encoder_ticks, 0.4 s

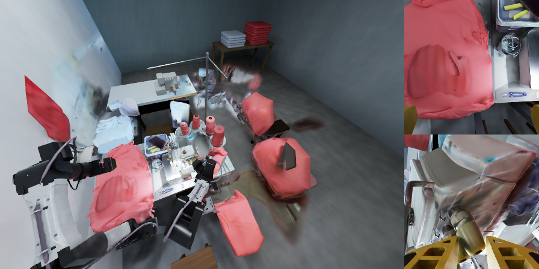R joints -40 63 13 4 -39 38, 256 -248 190, 82 13 -55, -47 -40 -79, 22. L joints 12 77 97 -84 7 11, 274 207 431, 45 -3 -89, -1 -100 3, 94. Camera -83 -173 976, 57 -20 -80, -32 -95 0
1588,2761,2198,2090,1605,2482,22,2183,2928,3156,1088,2132,2169,94

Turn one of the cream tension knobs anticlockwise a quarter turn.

1587,2769,2200,2094,1606,2443,38,2183,2928,3156,1088,2132,2169,94
